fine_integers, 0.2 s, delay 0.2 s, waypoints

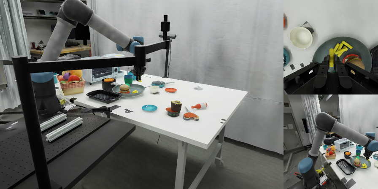R 630 -183 121, 0 0 -100, -97 23 0, 10. Camera -576 -1071 524, 77 55 -33, 58 -81 0
62952,-18293,12051,-19420,24666,-40,1025

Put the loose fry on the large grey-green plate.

63648,-16840,10802,-19423,24655,-62,0
